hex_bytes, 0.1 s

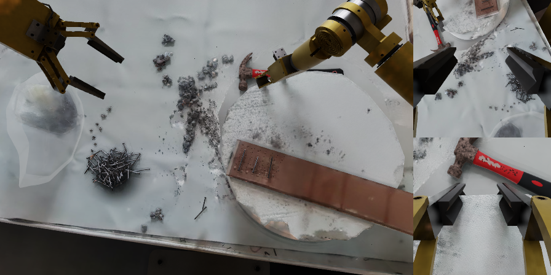R 131 807 489, -14 92 36, 93 0 36, 42. L -219 531 340, 54 84 -6, -44 22 -87, 65. Camera 896, -5 93 37, 100 6 0

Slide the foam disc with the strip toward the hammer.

7DA7FC7F180080080084E800800800800800800450
